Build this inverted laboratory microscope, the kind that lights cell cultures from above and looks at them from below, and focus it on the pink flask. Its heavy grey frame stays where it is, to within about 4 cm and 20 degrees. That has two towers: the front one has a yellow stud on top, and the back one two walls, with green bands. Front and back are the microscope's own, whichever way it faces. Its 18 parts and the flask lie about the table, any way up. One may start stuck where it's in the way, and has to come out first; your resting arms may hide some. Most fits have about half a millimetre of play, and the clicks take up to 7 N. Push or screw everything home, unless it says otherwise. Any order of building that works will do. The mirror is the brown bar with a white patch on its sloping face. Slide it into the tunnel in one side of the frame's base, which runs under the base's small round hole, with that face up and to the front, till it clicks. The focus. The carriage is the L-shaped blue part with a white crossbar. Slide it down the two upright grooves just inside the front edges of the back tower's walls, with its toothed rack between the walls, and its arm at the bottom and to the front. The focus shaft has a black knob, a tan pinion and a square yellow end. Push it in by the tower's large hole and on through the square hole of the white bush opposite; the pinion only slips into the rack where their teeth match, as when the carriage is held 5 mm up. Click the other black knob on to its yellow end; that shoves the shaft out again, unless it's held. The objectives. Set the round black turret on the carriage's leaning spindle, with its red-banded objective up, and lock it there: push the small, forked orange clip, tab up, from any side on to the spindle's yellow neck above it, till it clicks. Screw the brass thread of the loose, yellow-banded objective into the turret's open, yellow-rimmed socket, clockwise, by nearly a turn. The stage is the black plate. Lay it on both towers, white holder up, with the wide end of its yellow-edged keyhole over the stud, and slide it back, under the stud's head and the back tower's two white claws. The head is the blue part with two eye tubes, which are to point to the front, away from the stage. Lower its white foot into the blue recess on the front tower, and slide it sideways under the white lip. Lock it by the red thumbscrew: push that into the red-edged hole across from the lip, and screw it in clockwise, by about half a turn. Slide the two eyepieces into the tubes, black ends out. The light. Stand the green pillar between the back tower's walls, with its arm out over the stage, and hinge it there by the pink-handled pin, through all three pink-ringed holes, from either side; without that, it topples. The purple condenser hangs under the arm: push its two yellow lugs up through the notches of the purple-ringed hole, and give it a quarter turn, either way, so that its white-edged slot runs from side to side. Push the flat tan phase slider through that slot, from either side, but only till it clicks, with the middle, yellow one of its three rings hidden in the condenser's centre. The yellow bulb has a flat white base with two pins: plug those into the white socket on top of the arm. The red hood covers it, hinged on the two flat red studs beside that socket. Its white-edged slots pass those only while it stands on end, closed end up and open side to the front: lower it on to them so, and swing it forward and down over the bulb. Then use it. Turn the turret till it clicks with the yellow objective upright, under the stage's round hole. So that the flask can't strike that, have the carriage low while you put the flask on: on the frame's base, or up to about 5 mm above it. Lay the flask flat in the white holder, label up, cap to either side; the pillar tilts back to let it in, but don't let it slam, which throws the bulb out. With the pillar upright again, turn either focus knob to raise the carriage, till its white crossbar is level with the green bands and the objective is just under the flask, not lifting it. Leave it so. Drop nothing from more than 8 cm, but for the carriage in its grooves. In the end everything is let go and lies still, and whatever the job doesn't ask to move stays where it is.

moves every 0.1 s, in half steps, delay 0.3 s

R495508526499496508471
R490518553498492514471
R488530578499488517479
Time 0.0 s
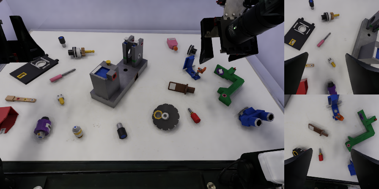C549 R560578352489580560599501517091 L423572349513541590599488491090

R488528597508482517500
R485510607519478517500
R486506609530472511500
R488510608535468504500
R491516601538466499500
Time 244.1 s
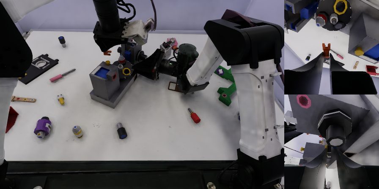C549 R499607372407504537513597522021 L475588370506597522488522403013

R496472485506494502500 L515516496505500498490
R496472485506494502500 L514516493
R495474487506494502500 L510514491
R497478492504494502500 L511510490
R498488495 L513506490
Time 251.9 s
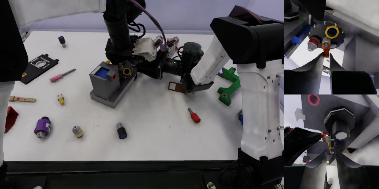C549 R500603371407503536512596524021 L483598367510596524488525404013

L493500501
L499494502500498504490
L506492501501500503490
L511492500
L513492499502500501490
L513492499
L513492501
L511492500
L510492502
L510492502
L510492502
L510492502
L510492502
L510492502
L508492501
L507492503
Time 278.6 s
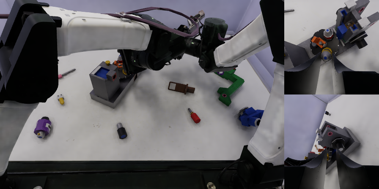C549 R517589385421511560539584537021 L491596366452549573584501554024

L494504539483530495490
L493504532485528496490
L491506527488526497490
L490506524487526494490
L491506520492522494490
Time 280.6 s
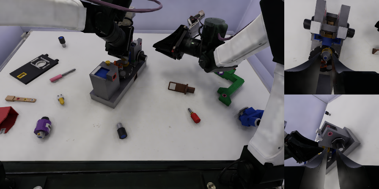C549 R517589385421511560539584537021 L490595377524571566595496471024

L505506504505534504490
L503506503503524503490
L502506505503514503490
L499506506503508503490
L499506506504506502490
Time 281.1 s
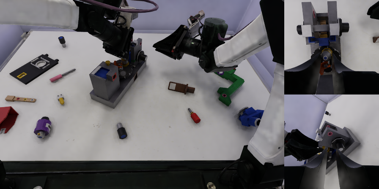C549 R517589385421511560539584537021 L490595377538571559586496450024

L499506506
L499506506
L499506506
L499506506
L499504506
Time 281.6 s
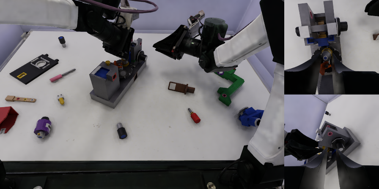C549 R517589385421511560539584537021 L490596377540571558584497445024

L500504504502512501490
L500504504502528501490
L499504502502540501490
L502508501500548500490
L508510497501554498490
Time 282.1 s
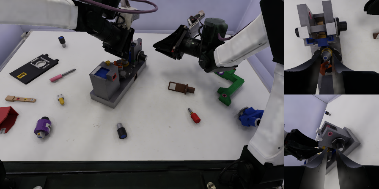C549 R517589385421511560539584537021 L490595377543571556581498441024

L510514498503556499490
L507514499502556501490
L507514499499556502490
L507514499498556504490
L505514498498558504490
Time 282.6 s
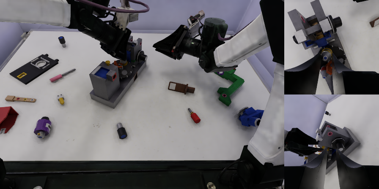C549 R517589385421511560539584537021 L489596377557568545563498422024

L503514497500558504490
L503514497501558503490
L503514497501556503490
L502514496501556503490
L502512496503556503490
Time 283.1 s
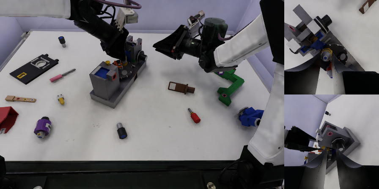C549 R517589385421511560539584537021 L490596376570568521532497405024

L499512497503558503490
L499512497503542503490
L498512499504528502490
L497512501504514502490
L499512502501508503490
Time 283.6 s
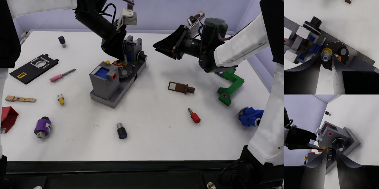C549 R517589385421511560539584537021 L490596376573568500504497400024

L498512504
L498512504
L498512504
L498512504
L498510504
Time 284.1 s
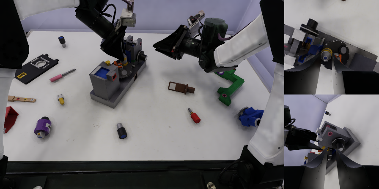C549 R517589385421511560539584537021 L490596375573568495494499400024

L498512504
L498512504
L506492502502500496514
L511474500504502491507
L511474500504502491507
L511470500506500492500
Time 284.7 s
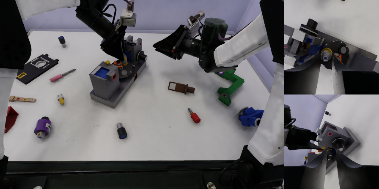C549 R517589385421511560539584537021 L490596375573568494494499400024

L502466501502500494500
L491464501
L480464502501498498500
L473462502500498500500
L473464502499496502500
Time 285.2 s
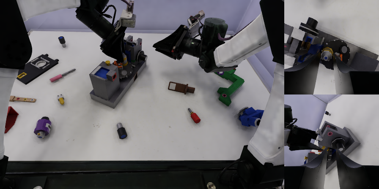C549 R517589385421511560539584537021 L489597375573568494494498400031

L477464499499496502500
L483468495498492504500
L487468494498490506500
L492466494499484508500
L493460495499480508500
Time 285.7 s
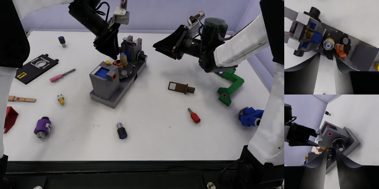C549 R517589385421511560539584537021 L483595377570571495496497400031

L495456496498476510509
L498450495499472508509
L502442494501468509507
L504436495503466508500
L506428496505462509500
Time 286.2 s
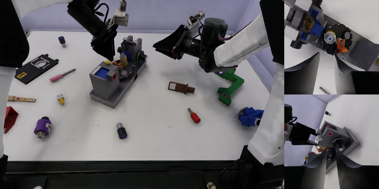C549 R517589385421511560539584537021 L479597377565576498505493400036

L511426494508460508500
L513426495508458508500
L515430496508454508500
L514430497510450507500
L514432497511446505500
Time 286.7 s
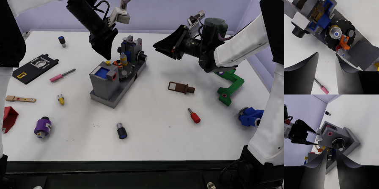C549 R517589385421511560539584537021 L476596378555583507525491403039

L515432496514442504500
L518430499517440501500
L520430500520438500500
L522432499521438496500
L524434500523436492500
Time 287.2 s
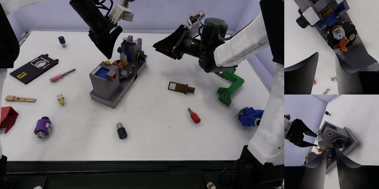C549 R517589385421511560539584537021 L476594377541589520553495415039

L524434500525436491500
L526434500527436488500
L528434501530436485500
L528436501531438483500
L528434501535440480500
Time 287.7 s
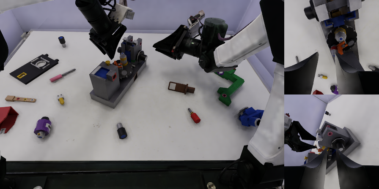C549 R517589385421511560539584537021 L476593375527590534575502434039

L529432504536442478500
L529434504536442476500
L531432505540444474500
L532434503541444472500
L532436503539450471500
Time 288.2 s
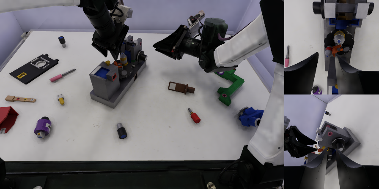C549 R517589385421511560539584537021 L479592373513587549593507463039

L533436505539454471500
L534446508535464474500
L534454508530472476500
L534458508527480479500
L529460508524486480500
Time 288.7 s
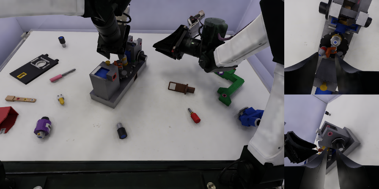C549 R517589385421511560539584537021 L482592371504581559599506486039

L525464508521490481500
L521470507520492485500
L521466507520492485500
L523466508520494485500
L525468508517494486500
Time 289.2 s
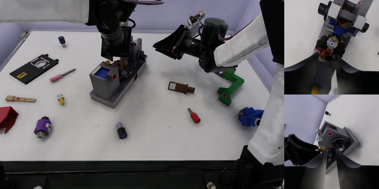C549 R517589385421511560539584537021 L484594371502578563600503493039

L525464507517494486500
L524462506517494486500
L524462506516496487500
L522464505514496487500
L520464504514496487500
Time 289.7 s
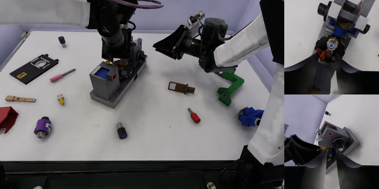C549 R517589385421511560539584537021 L484595372502576564600502494039

L520464504514496488500
L518466503514496488500
L512466503510496491500
L506470502509498493500
L503474503507498494500
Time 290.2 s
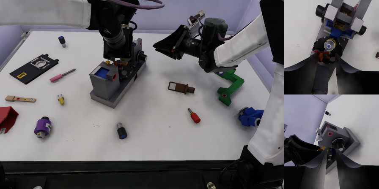C549 R517589385421511560539584537021 L486595372503575566600501495039

L504484502
hold
L497510497
L497514497
L496512498
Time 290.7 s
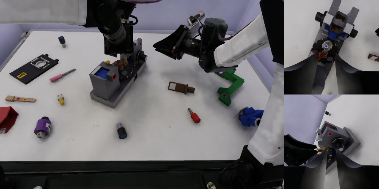C549 R517589385421511560539584537021 L487589373505571571600496497039

L496512498
L496512498
L496512498
L497512497
L497512497
L496512498
L496510498
L498510499
L498508499
L498506499
hold
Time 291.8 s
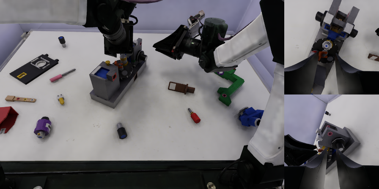C549 R517589385421511560539584537021 L487590373505571570600496497039

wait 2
L501500507501498498500
L502502512501496498500
L503508519
L504512521
L506504522
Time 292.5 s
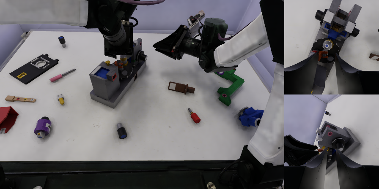C549 R517589385421511560539584537021 L487591373504572569600497497039

L506494527504496495500
L506488531508496492500
L506486531508496492500
L507482534508496491500
L509480534508498491500
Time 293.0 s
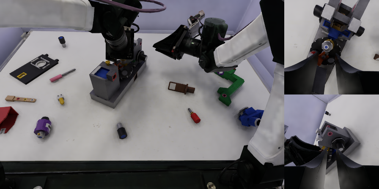C549 R517589385421511560539584537021 L487597373502575567600500497039

L512478533510498491500
L512476533510498491500
L514470532511498490500
L513468530511498490500
L513466530511498490500
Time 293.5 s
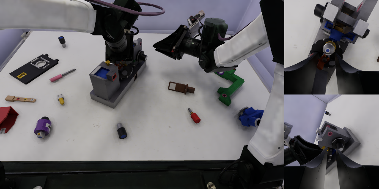C549 R517589385421511560539584537021 L486599374501575566600501498039

L513466530511498490500
L513466530511498490500
L512468527510498491500
L508480517507500494500
L504494506
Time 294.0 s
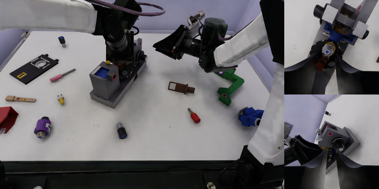C549 R517589385421511560539584537021 L487598375502574567600499498039

hold
L499506497
L499506497
L499506497
L499506497
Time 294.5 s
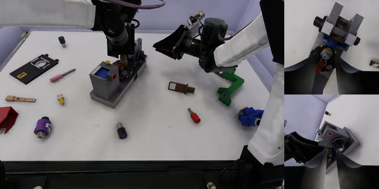C549 R517589385421511560539584537021 L488595378504571570600496499039

L499504497
L499504497
L500504496
L499504497
L499504497
L499504497
L499504497
L499502497
L499502497
L497502497
L499502497
L499502497
L499502497498500499460
L497502497498500499460
L499502497498500499473
L497502497498500499477
L499502497498500499476
L499502497498500499476
L498494495497516501490
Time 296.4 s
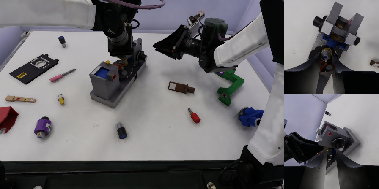C549 R517589385421511560539584537021 L488595378504571570600496498024

L498490495497532501490
L499486493497546501490
L499484491500554500490
L501484492502558501490
L502484490504560502490
L502484490506562502490
L502484490506564502490
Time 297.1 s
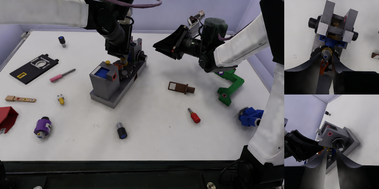C549 R517589385421511560539584537021 L488595378518573566598494480024

L503482488506564502490
L503482488506564501490
L503484488506562501490
L503486488507562499490
L505488489509562499490
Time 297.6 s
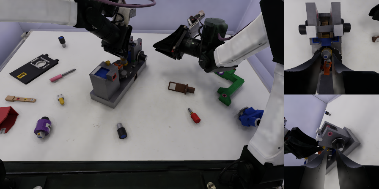C549 R517589385421511560539584537021 L489595378542572555583493445024

L509492489510562498490
L509492489507562499490
L509492489505564498490
L508492491504564500490
L509492489503564499490
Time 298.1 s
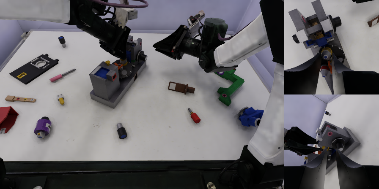C549 R517589385421511560539584537021 L489595377560569541560495420024

L507490488504564500490
L507490488504564500490
L500500500500500500490
L500500500500500500490
L497500503500492500490
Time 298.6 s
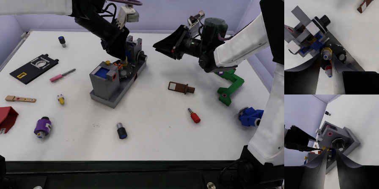C549 R517589385421511560539584537021 L490595376569570520533495406024

hold
hold
L497500501499510502490
L498500499499522502490
L498500499500532500490
L496500498500540500490
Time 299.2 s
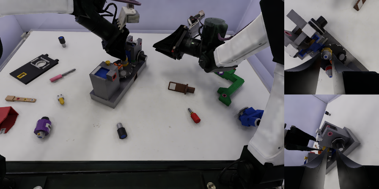C549 R517589385421511560539584537021 L491595376570569518528496404024

L500500500500500500490
L500500500500500500490
L497500503502494501490
hold
hold
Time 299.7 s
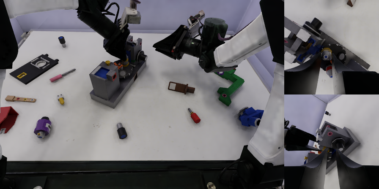C549 R517589385421511560539584537021 L492595375571570508516495401024

L497500501500510500490
L497500501500520500490
L498500499500532500490
L496500498500538500490
L500500500500500500490
L500500500500500500490
hold
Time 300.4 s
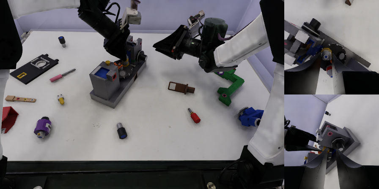C549 R517589385421511560539584537021 L492595374570571500507494400024

hold
hold
L499500502500510500490
L498500499500522500490
L497500497500534500490
L498500495504540500490
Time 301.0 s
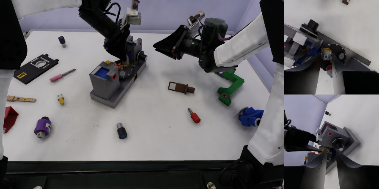C549 R517589385421511560539584537021 L492595374571571500506494400024

L500500500500500500490
L500500500500500500490
hold
hold
hold
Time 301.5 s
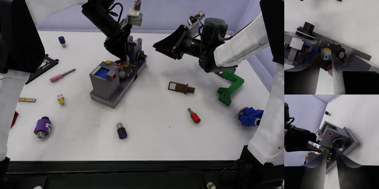C549 R517589385421511560539584537021 L492595374569572491495492400024

L498500504498492499490
L495500507497486497490
L492500508496480494490
L490500509497476492490
L489500510495472491490
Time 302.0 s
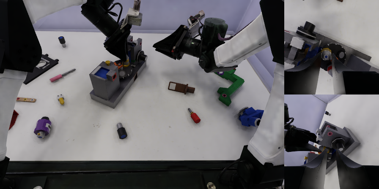C549 R517589385421511560539584537021 L492595374569572492496492400024

L489500510495472491490
L489500510495472491490
L489500510495474491490
L490500509497478492490
L491500507496482494490
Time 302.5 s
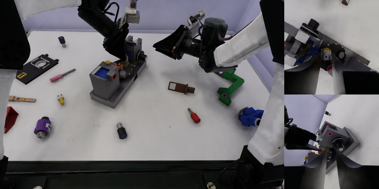C549 R517589385421511560539584537021 L491595375572569499508490401024

L491500507498486495490
L491500505499490497490
L491500505499492497490
L492500503501494498490
L492500503501494498490
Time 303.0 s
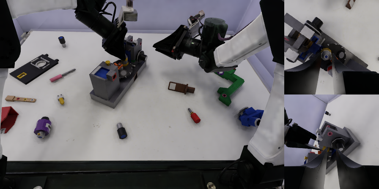C549 R517589385421511560539584537021 L491595375574567504517488402024

L494502504
L494502504
L494500504
R504494491502496490509 L497498501500498500514
R507486483506492481509 L503496499500502500509
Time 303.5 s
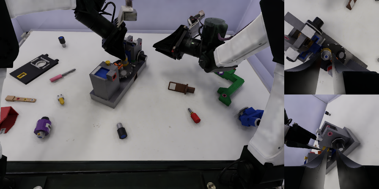C549 R517589385421511560539584537021 L491595376574567505518487402024

R516478468509486469507 L503496499500502500509
R522458455515480461500 L505494498
R528450440521472457500 L499484493
R529454432522468453500 L489474491
R533468423521464452500 L481468489500504500500
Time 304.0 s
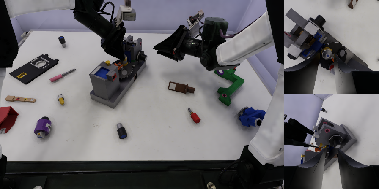C549 R519589382421519559547579538029 L489595376574567506520487403033

R535480415516464453500 L477460488
R539488410515462454500 L488458488503506497500
R540490406517460455500 L498454488506508496500
R544496408518460458500 L509454489509510495500
R548500410520458459500 L514454488509510495500
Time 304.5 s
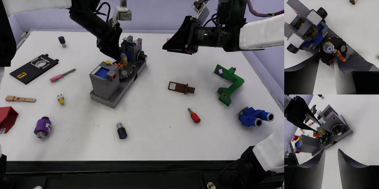C549 R526583373420532551559560555029 L485596376572569506523484404033

R551512417519458460500 L515454491509510495500
R555518428519458460500 L515452491509510495500
R557532444519458460500 L514456493509510493500
R560542456519460460500 L513468490507508494500
R544532469515468470500 L509480489504506495500
